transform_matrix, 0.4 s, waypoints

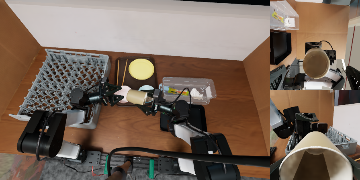R 271 -33 244, 26 96 6, 97 -26 -2, 72. L 295 69 240, 26 -96 6, 2 7 100, 91. Camera 4 -24 849, 46 3 -89, 8 -100 1
right matrix: 0.002 0.967 0.256 0.271 -0.063 -0.256 0.965 -0.033 0.998 -0.018 0.060 0.244; gripper: 0.072
left matrix: 0.964 0.021 0.265 0.295 0.263 0.066 -0.962 0.069 -0.038 0.998 0.058 0.240; gripper: 0.091

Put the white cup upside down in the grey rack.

right gripper: 0.067
left matrix: 0.958 0.014 0.286 0.282 0.284 0.080 -0.956 0.012 -0.036 0.997 0.073 0.254
